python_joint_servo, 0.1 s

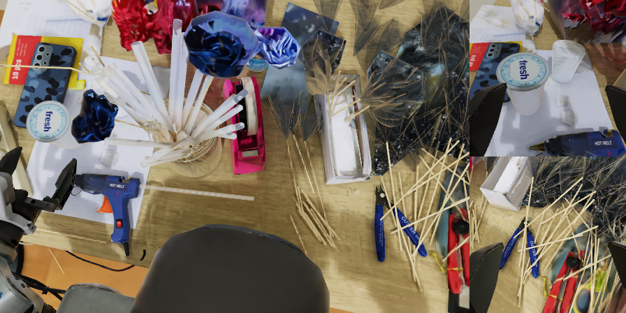R joints 22 -52 -62 -11 30 34 83, 179 -333 185, 67 45 -58, 54 -84 -3, 82. L joints 12 11 74 -45 -20 53 -62, 163 321 143, 95 -2 -32, 0 -100 5, 82. Camera 108 21 708, 21 5 -98, 23 -97 0
right.servo_j([0.391, -0.912, -1.081, -0.186, 0.527, 0.598, 1.442])
right.gripper.move(0.082)
left.servo_j([0.205, 0.195, 1.287, -0.785, -0.354, 0.932, -1.078])
left.gripper.move(0.082)

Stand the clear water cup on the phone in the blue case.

left.servo_j([0.191, 0.176, 1.274, -0.808, -0.328, 0.949, -1.029])
